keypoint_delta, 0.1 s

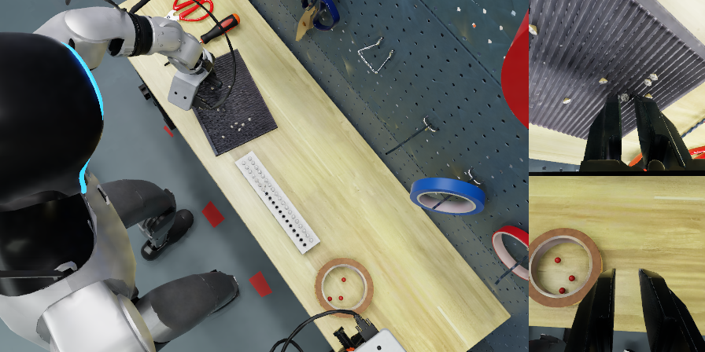R 171 770 -47, 55 71 43, 61 1 -79, 17. L -116 855 461, 12 97 23, -88 -1 48, 11. Camera 873, 0 96 28, 100 0 0

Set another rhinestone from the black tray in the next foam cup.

R500500500503500497497500504 L500500500509500495492500504
